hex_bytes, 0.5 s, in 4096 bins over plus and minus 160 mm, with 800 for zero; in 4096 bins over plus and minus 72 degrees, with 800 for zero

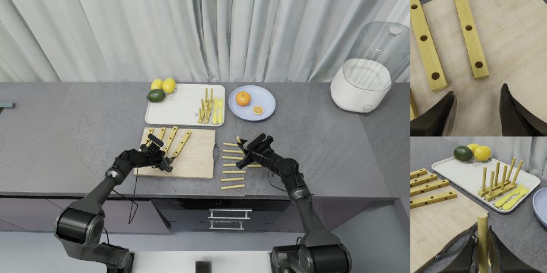R 112 779 486, -55 41 72, 76 -10 64, 8. L -175 888 495, 41 78 48, 75 1 -66, 39. Camera 942, -2 83 56, 100 3 0

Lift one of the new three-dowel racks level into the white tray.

7EA82C7F27EE80080FFFF83F9408D086D8A06ED974
